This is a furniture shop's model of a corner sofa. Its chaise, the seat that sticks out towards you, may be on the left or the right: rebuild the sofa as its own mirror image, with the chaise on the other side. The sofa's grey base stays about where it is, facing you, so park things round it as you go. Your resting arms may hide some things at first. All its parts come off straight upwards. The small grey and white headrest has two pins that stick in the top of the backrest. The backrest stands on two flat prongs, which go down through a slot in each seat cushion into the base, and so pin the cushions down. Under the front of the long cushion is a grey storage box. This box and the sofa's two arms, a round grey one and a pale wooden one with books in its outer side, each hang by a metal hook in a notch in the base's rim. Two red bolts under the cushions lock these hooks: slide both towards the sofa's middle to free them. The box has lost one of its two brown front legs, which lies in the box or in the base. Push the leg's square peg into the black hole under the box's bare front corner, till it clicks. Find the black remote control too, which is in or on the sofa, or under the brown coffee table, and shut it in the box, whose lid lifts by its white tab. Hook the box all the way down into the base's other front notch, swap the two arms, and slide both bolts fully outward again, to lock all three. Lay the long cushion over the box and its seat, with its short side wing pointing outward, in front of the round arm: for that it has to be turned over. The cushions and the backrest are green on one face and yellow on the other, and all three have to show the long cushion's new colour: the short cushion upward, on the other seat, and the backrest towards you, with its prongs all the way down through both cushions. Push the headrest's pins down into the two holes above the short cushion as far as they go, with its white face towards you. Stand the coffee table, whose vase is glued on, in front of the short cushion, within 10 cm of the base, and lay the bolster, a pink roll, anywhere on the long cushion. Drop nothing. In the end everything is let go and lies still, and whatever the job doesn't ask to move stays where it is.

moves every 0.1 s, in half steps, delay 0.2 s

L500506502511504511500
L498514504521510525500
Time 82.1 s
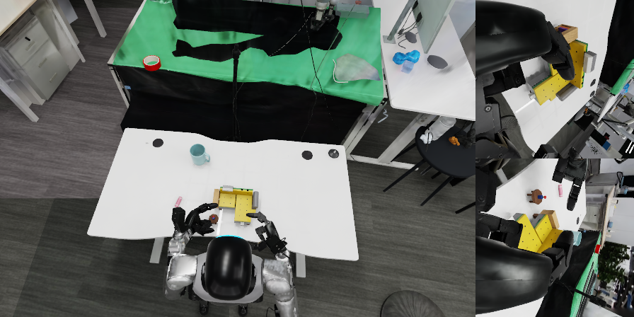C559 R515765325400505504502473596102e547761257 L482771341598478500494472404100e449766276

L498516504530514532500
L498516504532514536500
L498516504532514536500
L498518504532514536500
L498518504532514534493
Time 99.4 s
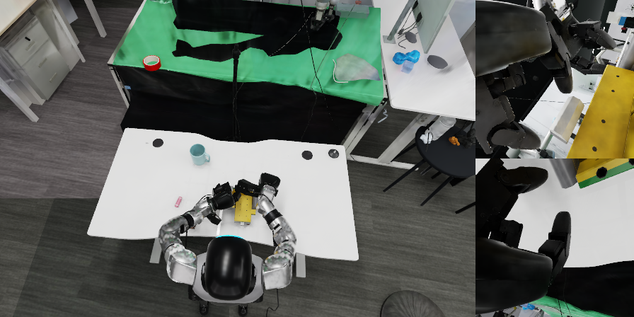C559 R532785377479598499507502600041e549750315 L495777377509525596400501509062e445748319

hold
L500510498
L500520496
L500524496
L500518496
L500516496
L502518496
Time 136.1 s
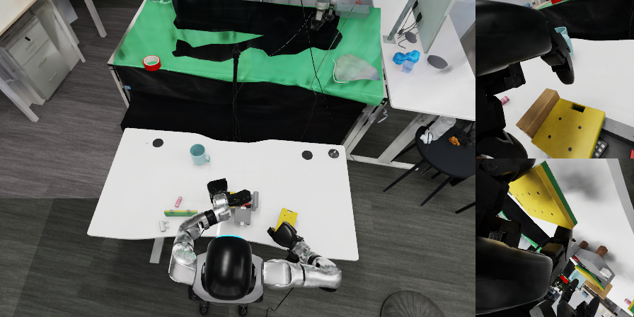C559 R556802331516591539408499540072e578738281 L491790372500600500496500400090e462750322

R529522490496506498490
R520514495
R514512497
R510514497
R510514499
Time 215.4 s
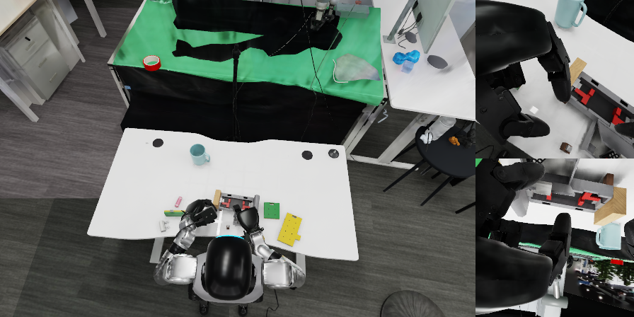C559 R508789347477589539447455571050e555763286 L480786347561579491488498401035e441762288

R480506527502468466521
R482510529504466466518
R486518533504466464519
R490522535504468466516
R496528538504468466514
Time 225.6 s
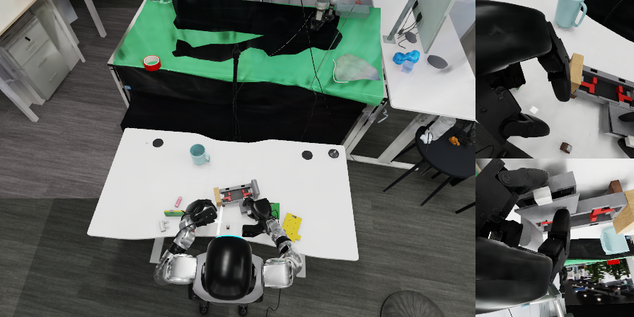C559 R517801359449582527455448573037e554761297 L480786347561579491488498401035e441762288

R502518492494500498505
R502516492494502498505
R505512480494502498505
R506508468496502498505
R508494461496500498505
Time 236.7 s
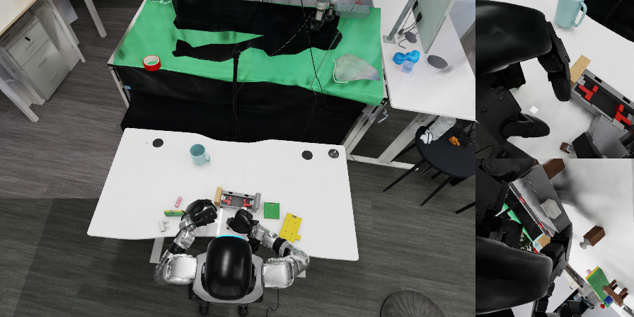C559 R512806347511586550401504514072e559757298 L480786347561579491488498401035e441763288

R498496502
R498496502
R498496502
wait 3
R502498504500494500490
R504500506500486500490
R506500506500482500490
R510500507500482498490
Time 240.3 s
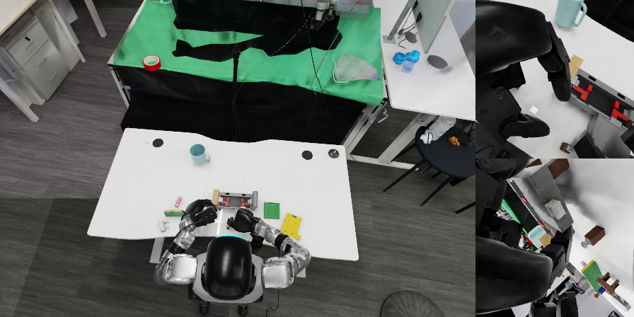C559 R512805348504586551400503502080e560755300 L480786347561579491488498401035e441763288

R500502498500500500505
R500500498500500500505
R496492500502498502505
R494484500502496502505
R494478502502496502505
R494476502502496502505
R496464502498502500500
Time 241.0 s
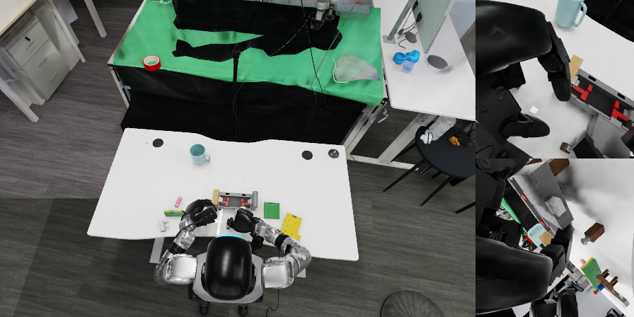C559 R512804348502586551400503500082e561755300 L480786347561579491488498401035e441763288

R500454502494506496500
R495438516489512491500
R484430531487516489500
R475442550491518490500
R473458560494518494500
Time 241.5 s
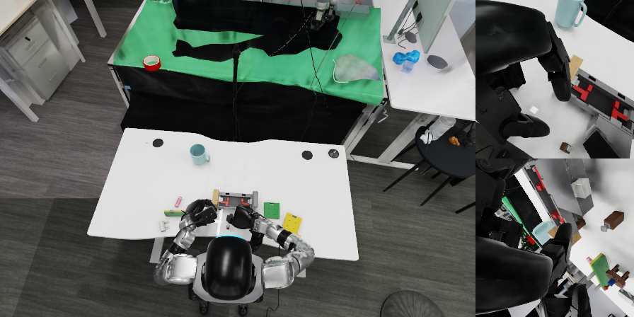C559 R512795350508587549400507504082e562752303 L480786347561579491488498401035e441763288

R479474559496514496500
R493498560500512500500
R495516552504506506500
R495522548506504508500
R498520542508502504500
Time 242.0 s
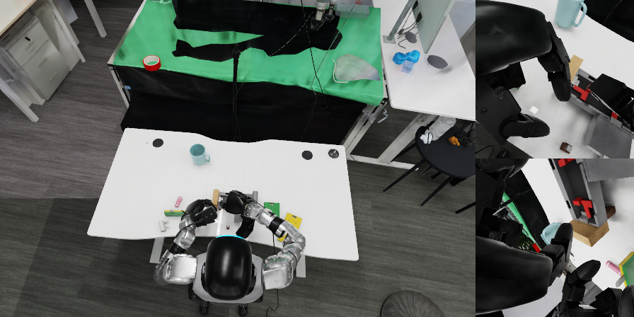C559 R506788362514588546401509512082e555749312 L480786347561579491488498401035e441763288

R500514534506502502500
R501514526506500502500
R503512520506500502500
R501512518506500504500
R501510518506500504500
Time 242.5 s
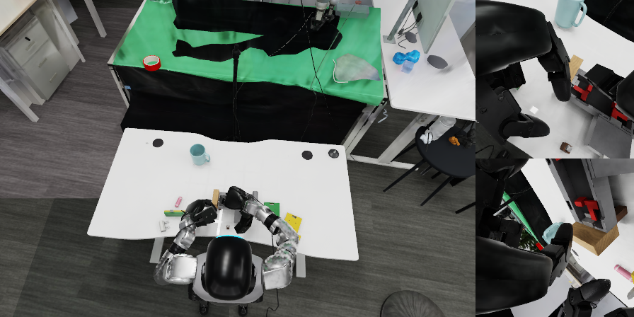C559 R504792368510586549401505512082e550750314 L480786347561579491488498401035e441763288

R501510516506500502500
R501510516506498502500
R501506514
R503502510
R502498508
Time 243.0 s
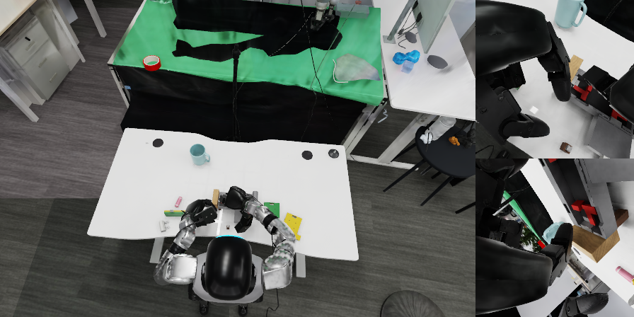C559 R504795370507585552401501511082e548751315 L480786347561579491488498401035e441763288

R500496506
R500496506
R498494506
R500496504
hold
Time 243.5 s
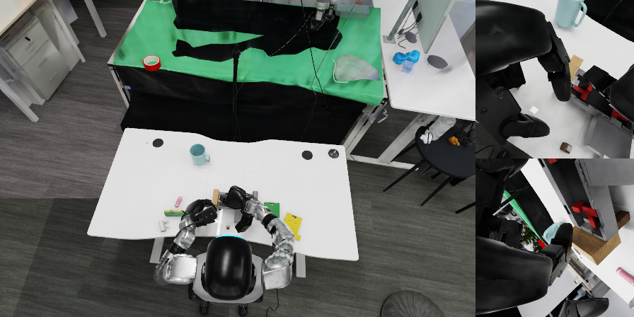C559 R504796371507585553401501511082e547751315 L480786347561579491488498401035e441763288

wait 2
R500510500
R498522500
R498532502
R500536500
R504526500500502498460
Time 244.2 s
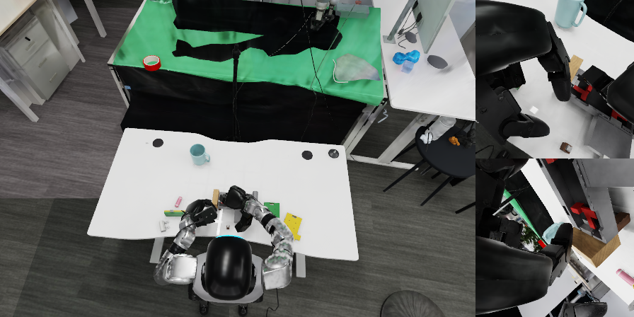C559 R504797372507584553401501511082e545751315 L480786347561579491488498401035e441763288

R504512500500502500460
R502504498500500500464
R500504496498500500479
R500506496498498500490
R498506494
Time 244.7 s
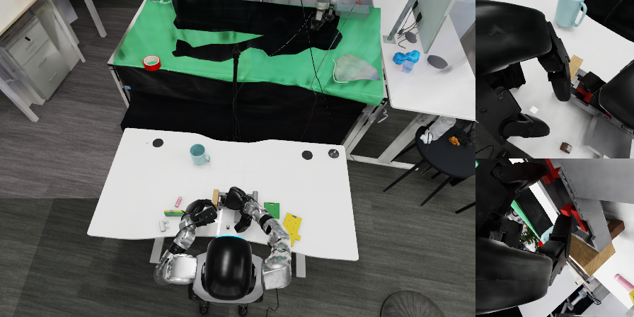C559 R504800372508584554401501513046e542752315 L480786347561579491488498401035e441763288

R496506494
R496504494
R496504494
R496502494498498500512
R496502494498498500512
R498490494498500500511
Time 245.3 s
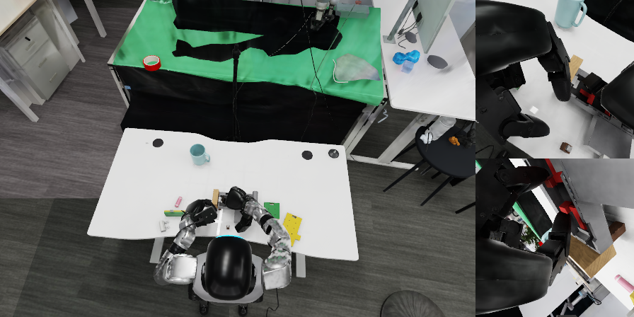C559 R505800373507584554401501512041e543752315 L480786347561579491488498401035e441763288

R502476498500500500509
R500462500500500502508
R504456506502502502507
R500466506502502504506
R498476508502502504506
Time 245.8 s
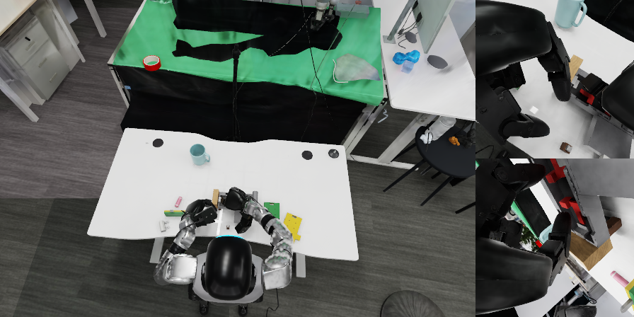C559 R504798371508585553401503510046e545752315 L480786347561579491488498401035e441763288

R503484510502504504506
R503486510502504504505
R505486512504504504505
R507488512502504504505
R503490510502504502505
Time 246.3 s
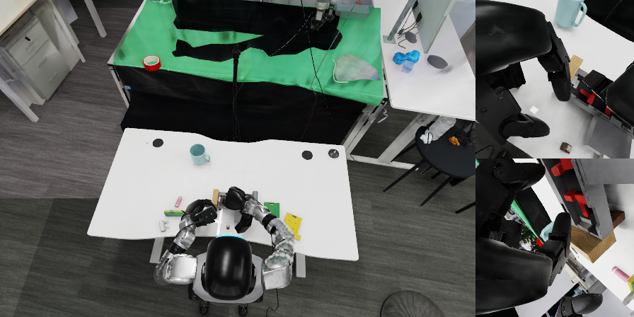C559 R504796370507585552401503510047e547751315 L480786347561579491488498401035e441763288

R502492508502502502505
R502496504502502500505
R500498502502500500505
R500500500500500500505
R500502500500500500505
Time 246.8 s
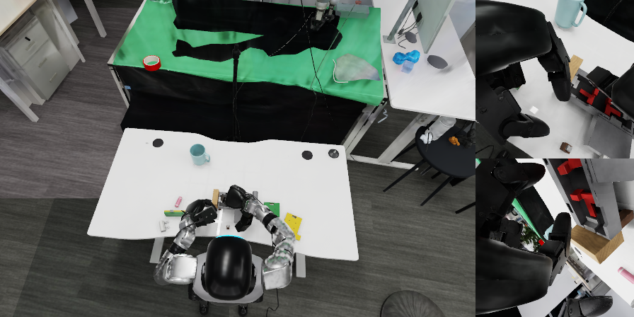C559 R504795372507584553401501511047e548751315 L480786347561579491488498401035e441763288

R502502500500500500505
R505488488500502496509
R507474474500502494509
R509464451502502492523
R504458438504502492521
R506470432504500496535
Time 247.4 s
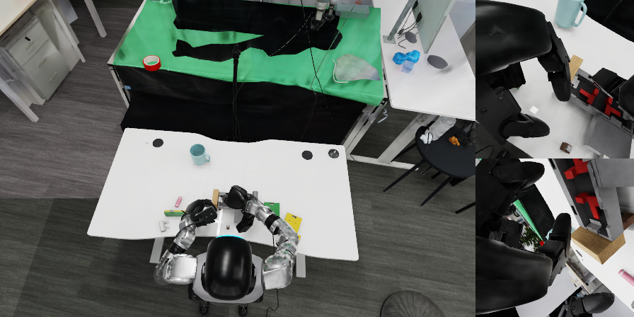C559 R507792369511584553401505513051e551750313 L480786347561579491488498401035e441763288

R508484431506498500529
R507506442506496504528
R505518454506494504521
R504524464506494504515
R504522470504494504510
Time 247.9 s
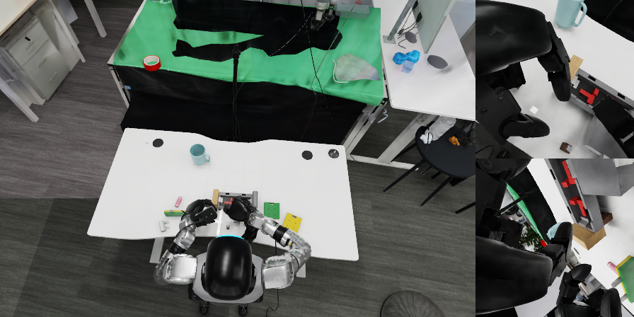C559 R510789356513583555401507514081e561752305 L480786347561579491488498401035e441763288

R503518476504496502507
R501516480502496502506
R501518482502496502505
R501518484500496502505
R503520486500498502505
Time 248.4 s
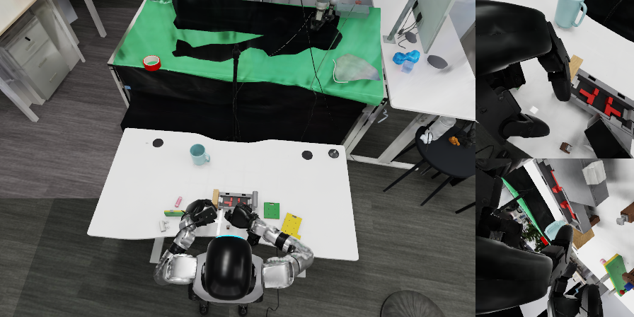C559 R511793351510581557401504511088e562754300 L480786347561579491488498401035e441763288

R505522486500498500505
R505522484500498500505
R501516486500496500505
R499510490500498500505
R500508492
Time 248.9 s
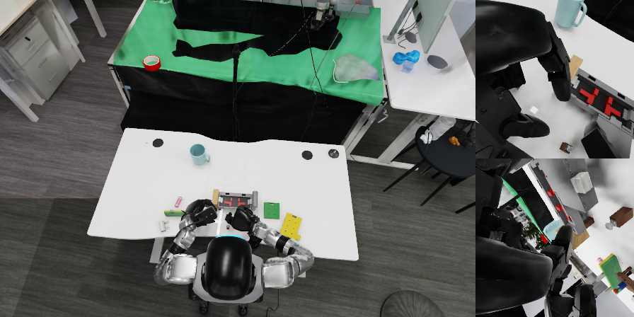C559 R511796349508581558401502510089e563754298 L480786347561579491488498401035e441763288

R502508492
R499508490
R499508490
R500506492
R498504496
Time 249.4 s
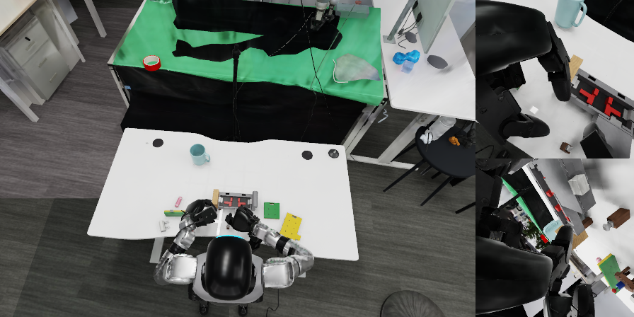C559 R511797349507581558401502510089e563755298 L480786347561579491488498401035e441763288

hold
hold
hold
hold
R502514500
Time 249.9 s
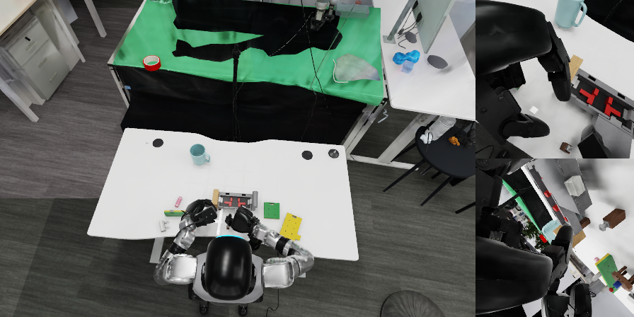C559 R511797348507581558400502510089e562755298 L480786347561579491488498401035e441763288

R502524500
R502528500
R504520500502500498500
R502518500
R502516500
R502518500
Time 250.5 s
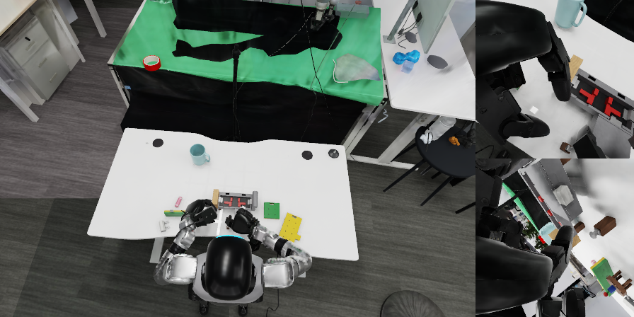C559 R511801348507581558400502510089e561756297 L480786347561579491488498401035e441763288

R502518500e497498510
R502518498e495498510
R500516496
R502508500498502500460
R500502500498500500460
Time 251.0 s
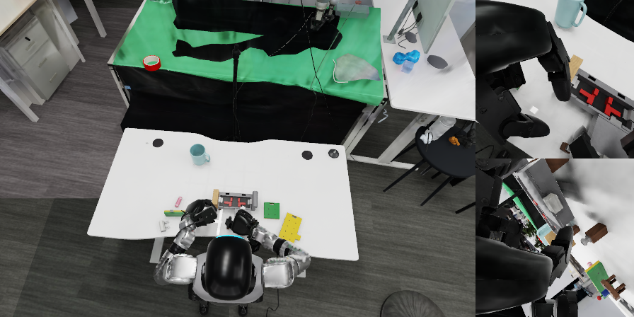C559 R511805348508580559400503509089e560757298 L480786347561579491488498401035e441763288

R500500500498500500460
R500500500498500500460
R500500502498500500460
R500500502500500500460
hold
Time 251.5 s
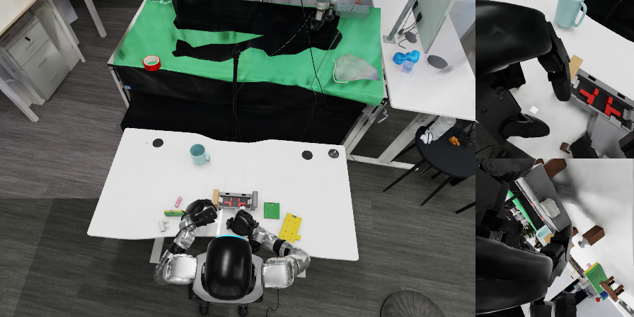C559 R512805348508581559400503509072e559757298 L480786347561579491488498401035e441763288

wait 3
R498494502512500499490
R498490502526500501490
R498482502524498501490
R496476502516498501490
R494472502506498502490
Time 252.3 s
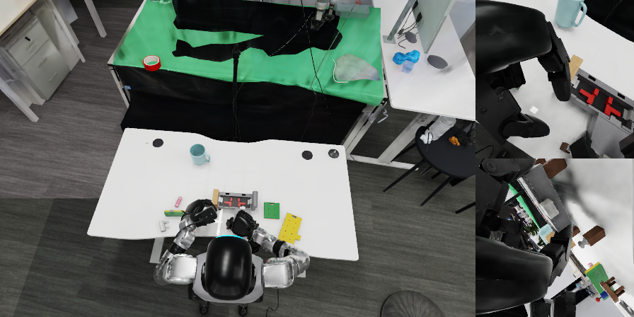C559 R512805348508577564401503510072e559757298 L480786347561579491488498401035e441763288

R496472502e515482515
R500468502e519476519
R504462500500504500490
R502472498
R498486496
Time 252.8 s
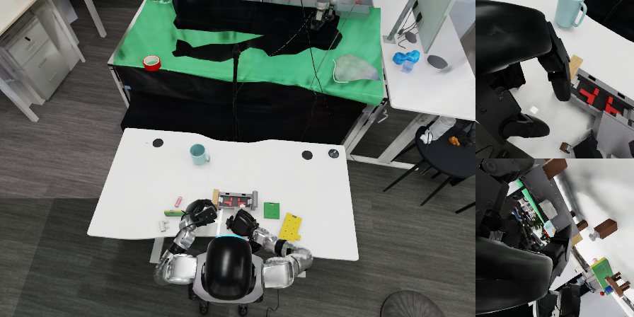C559 R512800348508574567400503508072e562755299 L480786347561579491488498401035e441763288

R496496498
hold
hold
R488490493 L485496489504506496500
R475486487502500502490 L473494478509514489500
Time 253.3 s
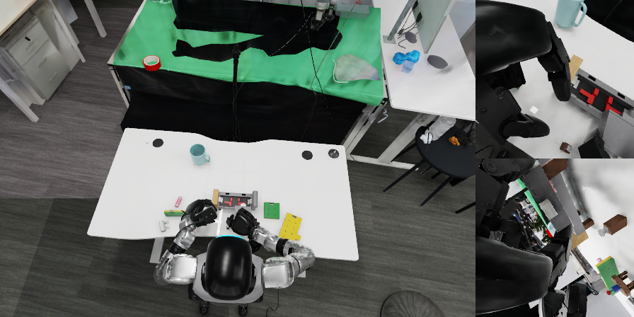C559 R512797348509574567401503510072e563754299 L480786347561579491488498401036e440762287

R458490472 L460488462515522481500
R452498463506498502490 L456482460519526475500
R466502470 L469482476515518481500
R481508483e488504507 L473484482515516481500
R492514492e491500513 L473488478511514483500
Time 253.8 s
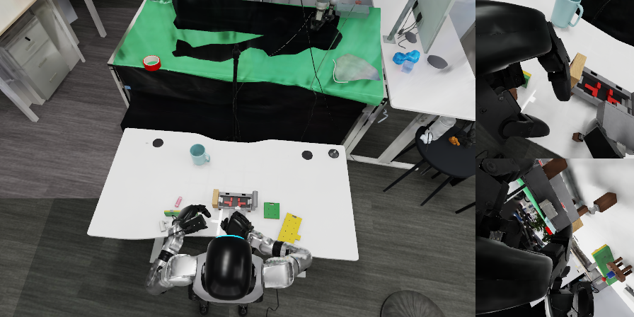C559 R505796343508574567400502510072e561756299 L473785340566574489477506403036e435759279

R494520492 L468494474509514483500
R498522492 L473492480507512486500
R498512494 L477494483505508488500
R500508496 L479498485503506490500
R500504496e499494512 L481498487504504492500
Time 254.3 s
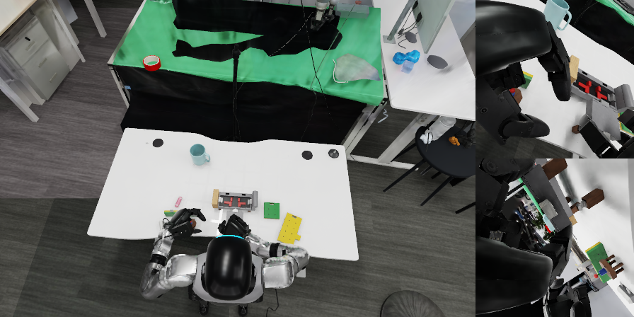C559 R503799342508573568400502509072e559757300 L468784336573567487468517407036e432756276

R500502496e499492514 L479498489504504494500
R500502496 L479498489504504494500
R500504496 L481500489502504492500
L485500491502502494500
L490498497
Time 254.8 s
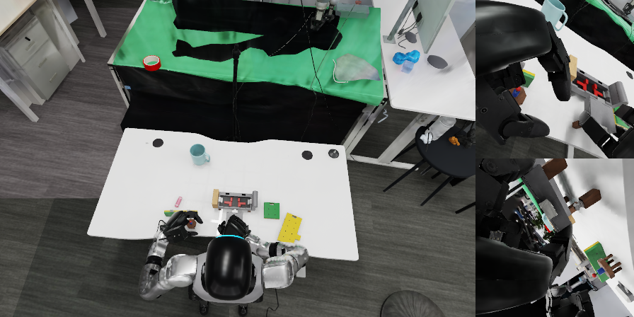C559 R503799342508573568400502509072e558756302 L465784333575564485464521409036e432755275

L492496500
L492498500
L492498500
L492498500
L496498500
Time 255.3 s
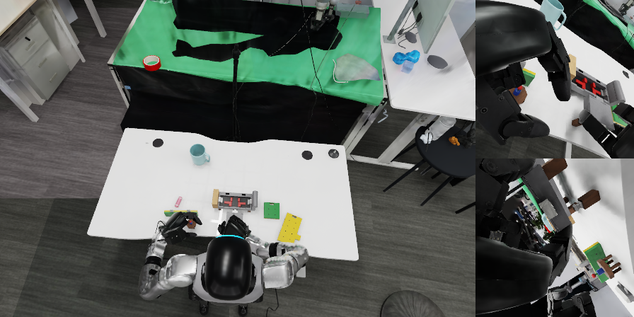C559 R503799342508573568400502509072e558756302 L464784332576563485463523410036e431755275

hold
hold
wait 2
R502508500500496500490
R502518502498494500490
R500520500498492500490
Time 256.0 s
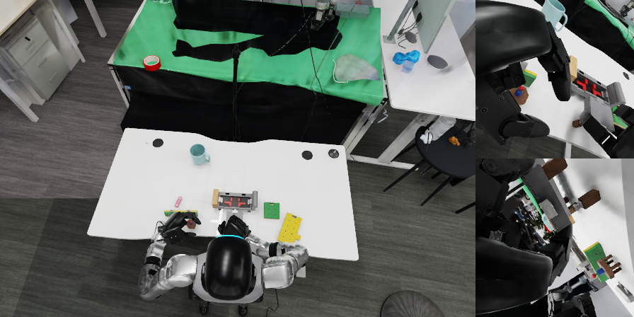C559 R503800342508573568400502509072e558756302 L463783333577563485464523410036e431755275

R500520498498494500490
R500518498
R502518496
R504516496e494500506
R504514496498500498490e494498508
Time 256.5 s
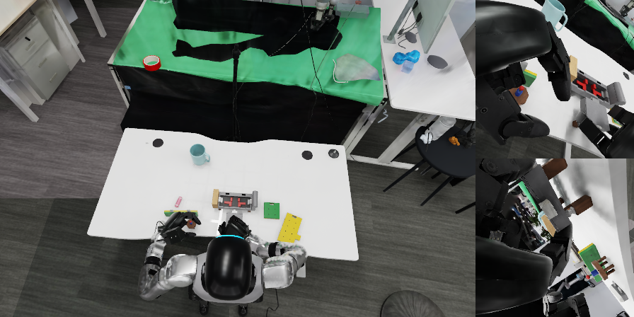C559 R503803342505573568400502505072e557757302 L463783333577563485464523410036e431755275

R502514496
R504516492496500498490
R504512494
R502506494
R502506496
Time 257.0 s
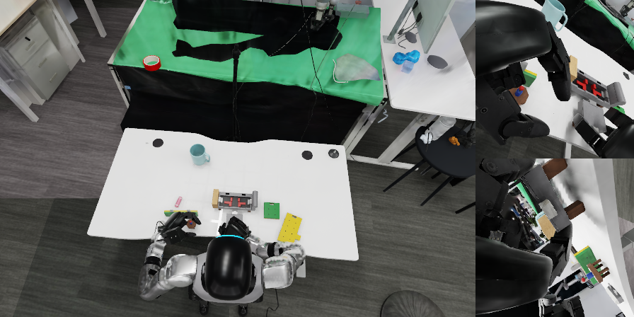C559 R503805342506573568400503506072e556757303 L463783333577563485464523409036e431755275

R502504496
R502504496
R502504494
R502504494
R500504496
R502504496
R502504496
R500504496
R500504496
R500504498
R500504498
R500504498
R502504498
R502504498
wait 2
R500484500
R500466500
R482448507502500500490
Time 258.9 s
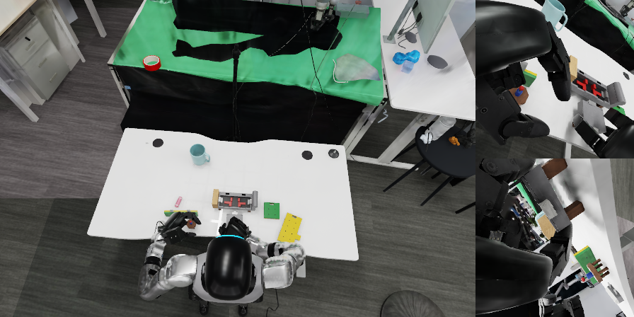C559 R503805342505574567400502506072e556757303 L463783333577563485464523409036e431755275

R465432522508502504490
R450440533510502505490
R456456535508502506490
R464470536508504506490
R476476535506504506490
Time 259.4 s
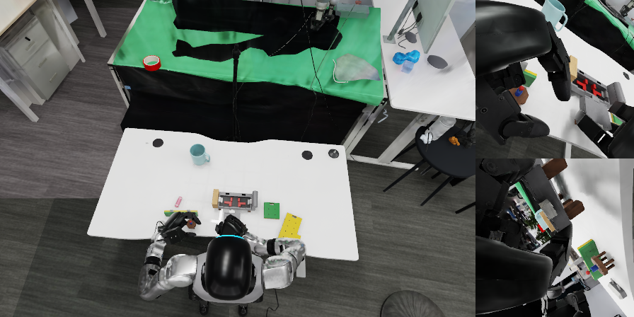C559 R499799342508575565400505505072e556754306 L463783333577563485464523409036e431755275

R482476533506504506490
R486482529506504506490
R487488525508504506490
R489494525508504506490
R493496524506504508490
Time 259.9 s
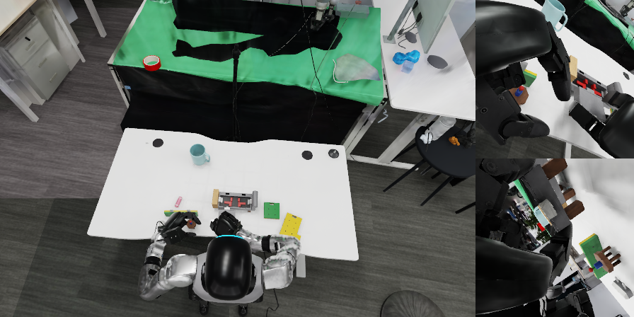C559 R494798345508575565400505506072e552755308 L463783333577563485464523409036e431755275

R493494522506504508490
R493488520506504508490
R495484520508502506490
R495480518508502506490
R495480518508502506490
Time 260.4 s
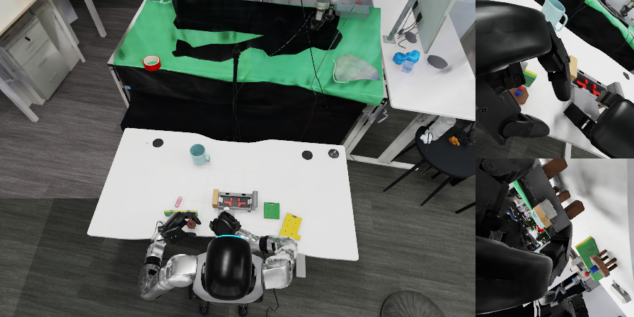C559 R494801346508576565400505507072e550756308 L463783333577563485464523409036e431755275

R495478518508502508490
R495480516506502508490
R495482514506502506490
R497488510
R496492504
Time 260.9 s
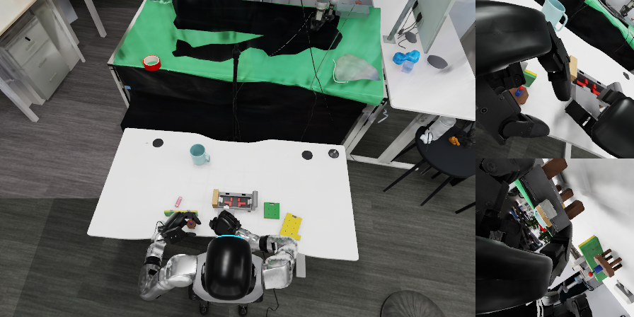C559 R493800347507575566400503507072e550756308 L463783333577563485464523409036e431755275

R498496502
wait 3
R500506502
R500512502
R502514506
R504516508
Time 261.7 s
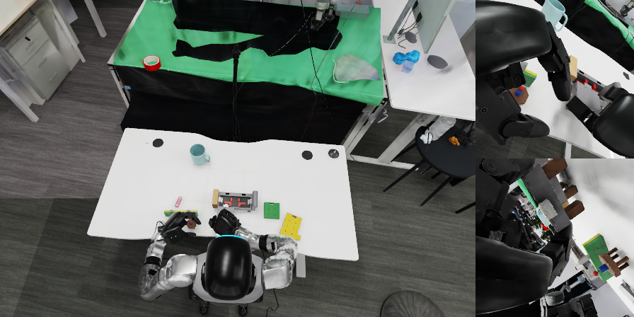C559 R493799348507574567400502508072e549756308 L463783333577563485464523409036e431755275

R504516508
R504518506
R504518502
R506518502
R506518502
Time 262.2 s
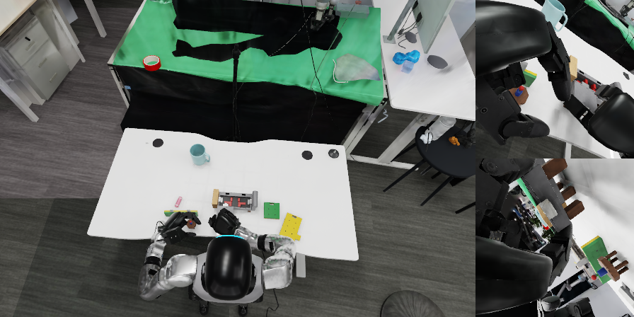C559 R492801350506573568400501507072e547757308 L463783333577563485464523409036e431755275

R506518502
R508520500
R508522498
R508516500
R506510500
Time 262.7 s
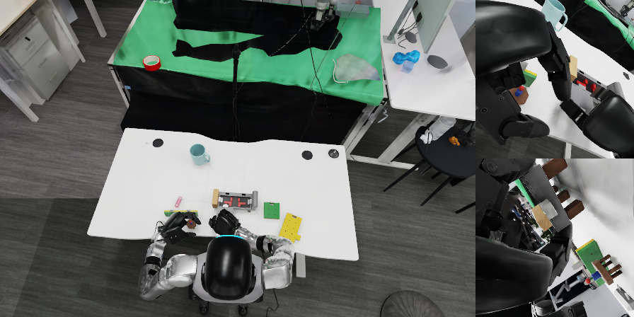C559 R493804350506573568400502507072e546758308 L463783333577563485464523409036e431755275

R504506498
R504506498
R504506500
R504504498
R502504498
